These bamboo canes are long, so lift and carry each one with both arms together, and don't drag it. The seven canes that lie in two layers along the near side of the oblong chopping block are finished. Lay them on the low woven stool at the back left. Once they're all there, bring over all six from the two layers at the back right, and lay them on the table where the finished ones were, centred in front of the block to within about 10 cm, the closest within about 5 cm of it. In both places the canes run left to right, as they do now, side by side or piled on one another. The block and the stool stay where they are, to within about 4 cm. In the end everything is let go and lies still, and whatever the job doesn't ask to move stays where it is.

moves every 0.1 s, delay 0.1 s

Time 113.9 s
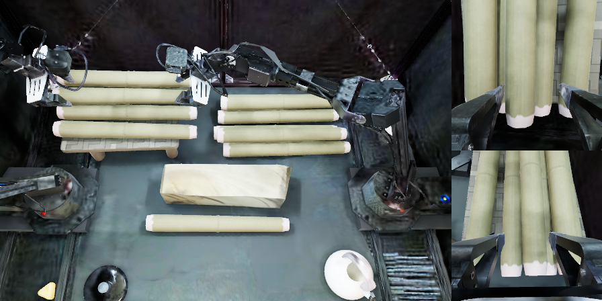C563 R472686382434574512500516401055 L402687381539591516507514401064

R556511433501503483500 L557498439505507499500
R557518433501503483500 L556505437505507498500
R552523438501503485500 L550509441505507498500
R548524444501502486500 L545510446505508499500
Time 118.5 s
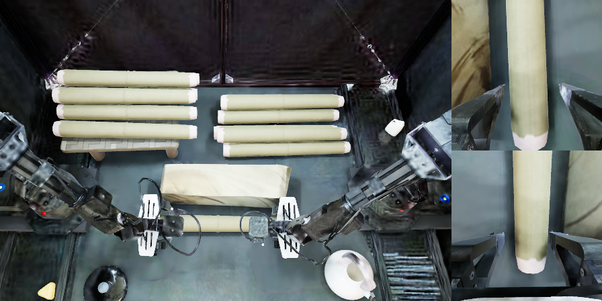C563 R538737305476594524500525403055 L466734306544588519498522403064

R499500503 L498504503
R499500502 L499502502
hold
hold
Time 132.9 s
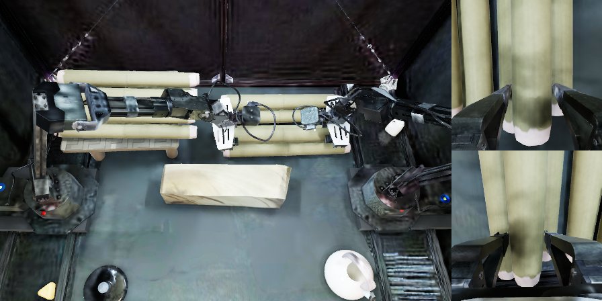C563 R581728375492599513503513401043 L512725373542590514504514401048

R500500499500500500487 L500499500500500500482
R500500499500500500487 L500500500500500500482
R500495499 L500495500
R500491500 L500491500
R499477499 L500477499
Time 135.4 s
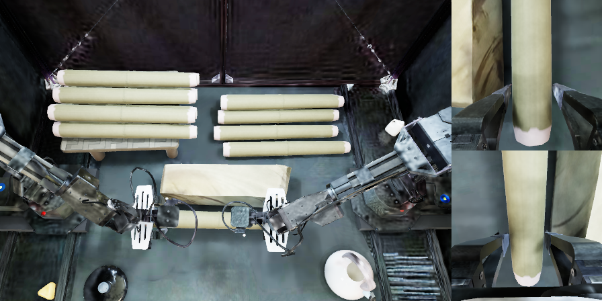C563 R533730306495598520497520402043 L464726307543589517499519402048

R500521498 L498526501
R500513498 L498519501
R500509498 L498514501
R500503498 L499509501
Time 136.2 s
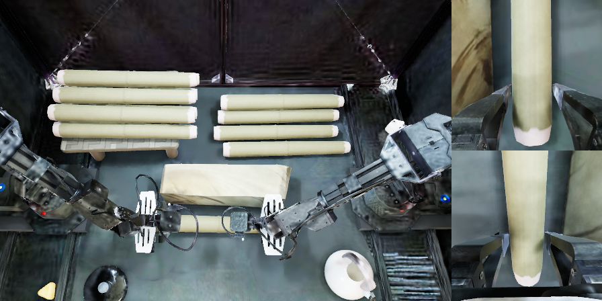C563 R533737305495598520497520402043 L464733307543589517499519402048

R500498499 L498504501
R500498498 L498504501
R500498498 L498503500
R500498499 L498502501
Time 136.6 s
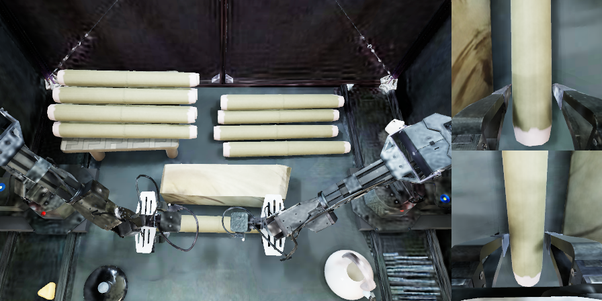C563 R533737305494598521497521402043 L464733307543589517499519402048

R500498499 L498501500
R500498499 L498501500
R500498499
R500498499
R500500499 L499504500
R500503499 L499507500
R500503500500500500514 L499506500500500500514
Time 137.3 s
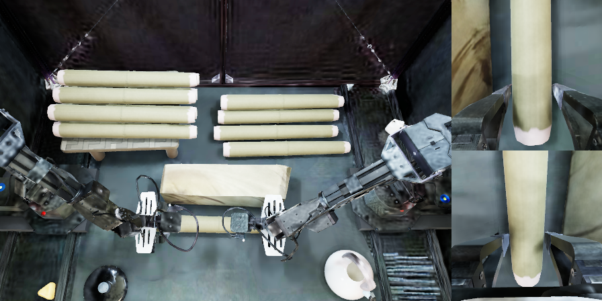C563 R533736305494598521498521402043 L464734306543589517499519402048

R500503500500500500510 L499503501500500500510
R500502501500501500506 L500500500500500500508
R498502503 L502499501
R498502504 L503498500
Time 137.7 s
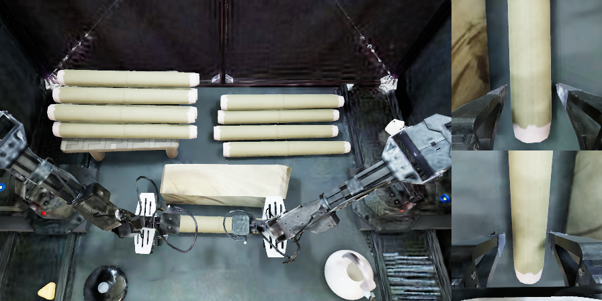C563 R534737304494598521499521402052 L463736307542589517498520402057

R498501504 L503498500
R498496502 L503493499
R498490500 L503486498
R498472497 L504468495
R497455494 L506453491
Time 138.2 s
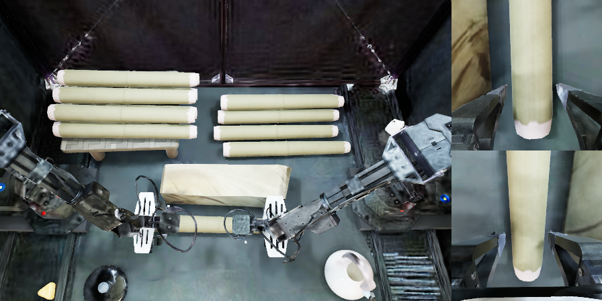C563 R535734305495597522498522402052 L462733307541590518498521402057

R499447497 L510445495498499497500
R503446501 L512444500498499498500
R510451513499499503500 L519449513497498498500
R514457524499499504500 L524455524497498498500
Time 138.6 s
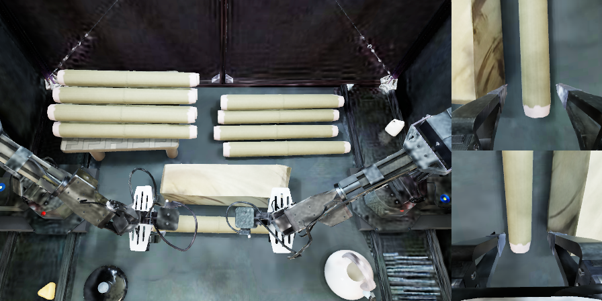C563 R536719305494597522499522402052 L464718306541589518496521402057

R521468539498500504500 L530464538496497498500
R527477550498501504500 L533470545496497497500
R532485561498501505500 L539476556496496496500
R535490568497500506500 L543481562496496496500
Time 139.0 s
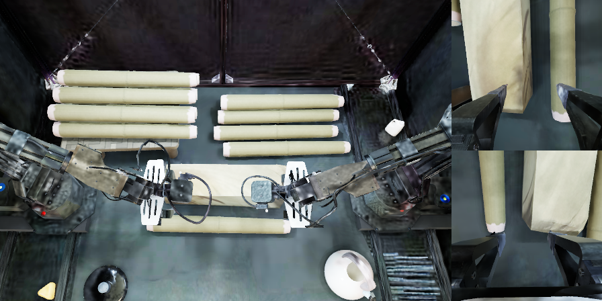C563 R545707321488597519501519402052 L473707323541590516496519402057

R537494572497500507500 L546486568496496497500
R538496575496501508500 L546488570495496497500
R537499572496501508500 L545489569495496497500
R535500570496501509500 L543490568495496497500
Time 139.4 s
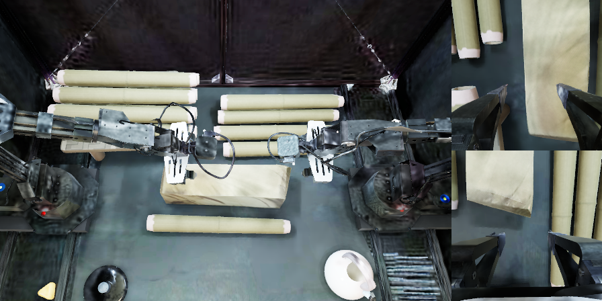C563 R558704347478597514504516401052 L487705347541590514499515401057

R533502568495502508500 L541491566496497497500
R532502567495502509500 L540491566496497497500
R532504570494503509500 L541492569496497497500
R531503574494502509500 L541493572497497497500
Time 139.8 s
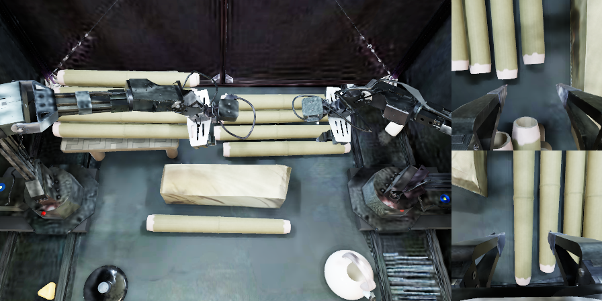C563 R570705371469595510506512401052 L499706370540591510500511401057

R530505575494502509500 L540496574497497496500
R529508575495502509500 L539498572497497496500
R524518564496502508500 L532506562498497496500
R520524554497502506500 L526512553499498497500
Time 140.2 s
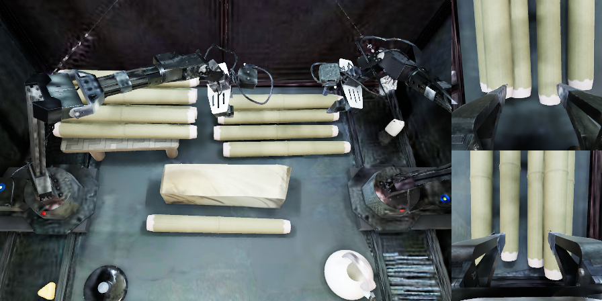C563 R580708395461592505505507400052 L510710393539592507503507400057

R511525534498502504500 L518512534501499496500
R504523521499502503500 L511509521501500496500
R500513512 L508498511502500496500
R500506507 L506489508501499496500
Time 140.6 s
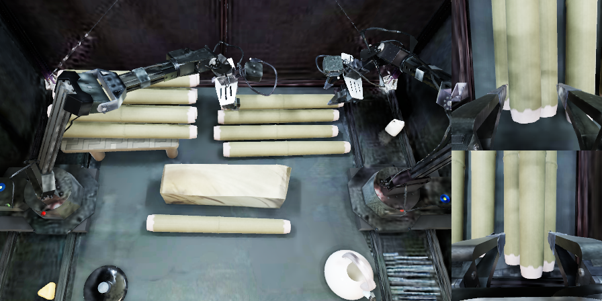C563 R583716403459591504505506400052 L513719401539592506503505400057

R500502505 L505485508502499496500
R500501504 L506483507502499496500
R500501504 L505485506502499496500
R501500504 L504484507502499496500
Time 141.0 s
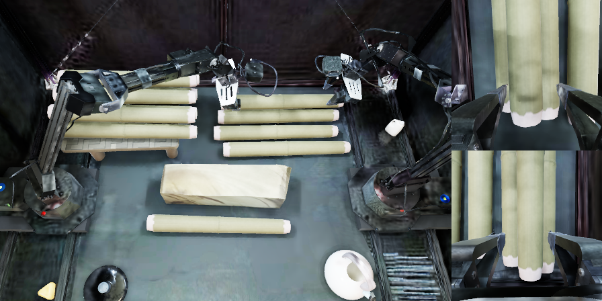C563 R583716404458591504504506400052 L514719401539592507503506400057

R500499503 L503487505501499497500
R500499502 L502488504501499497500
L501490502
L502490501
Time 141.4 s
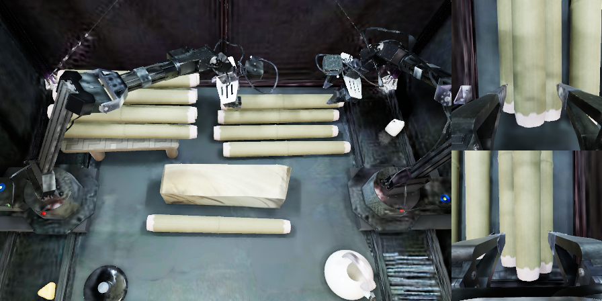C563 R583716405457590504503506400052 L514717402541591507504506400057

L501493501
L500496500
L500498500
hold
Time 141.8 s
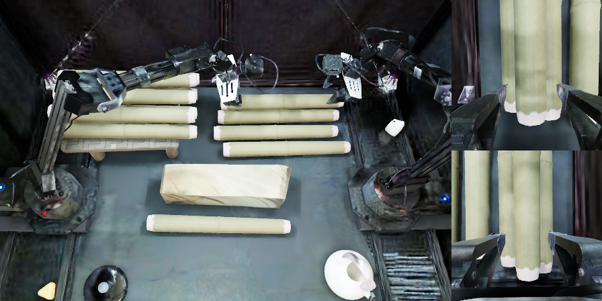C563 R583716405457590504503506400052 L515715402542590508504507400057

hold
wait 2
R500505500 L499506500
R500511501 L499512501
R500520501 L498521501
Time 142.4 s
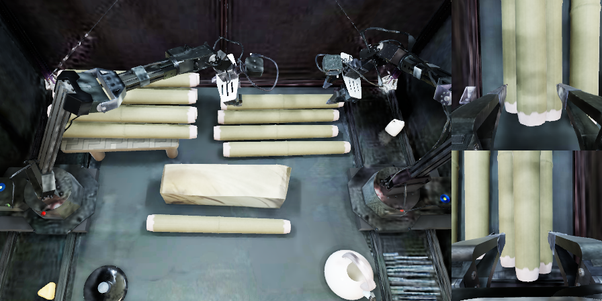C563 R583717405457590504504507400052 L515715403543590509505508400057

R500526499 L498529500
R500525497 L497531500
R500520496 L497532499498500503500
R500515496 L496529499498500503500
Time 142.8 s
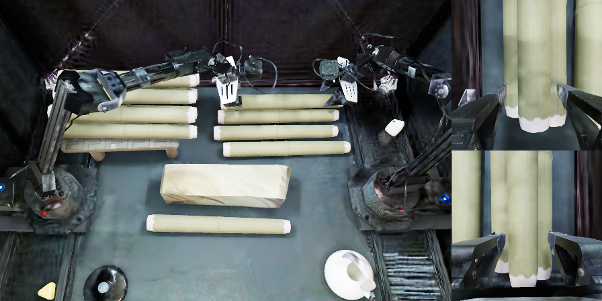C563 R582724407457590505503507400052 L516719404545589510505509400057

R500513494 L497527498498501503500
R500509494 L496523498498501503500
R500506494 L496520498498500503500
R500504495 L496518498499500503500
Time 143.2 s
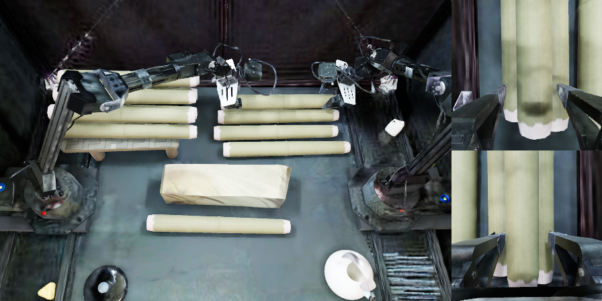C563 R582726407457590505503507400052 L516721404545589510504509400057

R500503494 L496518497498500503500
R500504494 L497517497498500503500
R500503494 L497517497498500503500
R500502496 L497513497
